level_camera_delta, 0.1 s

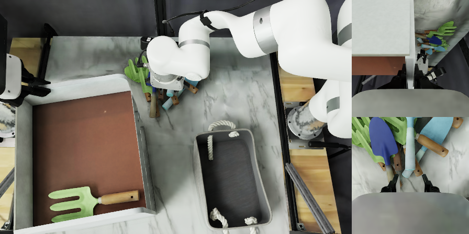R -26 874 416, 2 99 12, 99 0 -15, 40. L -315 612 295, 63 77 11, -17 0 99, 11. Camera 1007, 0 94 34, 100 0 0

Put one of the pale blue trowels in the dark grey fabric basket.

R501504507500500500501 L500500500500500500489
